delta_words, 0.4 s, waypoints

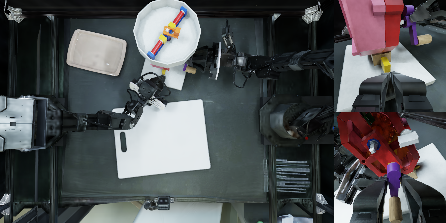R 76 600 205, -98 14 16, 21 54 82, 18. L -13 674 151, 54 35 77, 82 -1 -57, 0. Camera 701, 1 100 3, 100 -1 0

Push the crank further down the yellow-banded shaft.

R up 6 away 2 tipaway 1 tipleft 1 close 18 L left 5 down 15 away 3 tipnear 1 ccw 1 tipleft 1
